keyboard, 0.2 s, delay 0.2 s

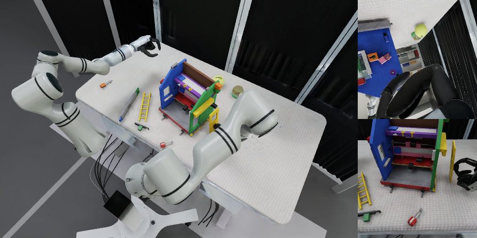R 174 904 557, 13 10 99, 11 99 -12, 19, tips -15 98 107, -32 116 133, -29 87 77, -41 86 60, -60 81 54. L -102 783 923, 91 30 -27, 36 -30 88, 25, tips 16 94 111, 41 115 137, 36 84 80, 48 85 63, 64 81 53. Camera 976, 0 83 55, 100 0 0

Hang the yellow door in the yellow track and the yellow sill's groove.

R> a4 f2 w3 x19 L> z6
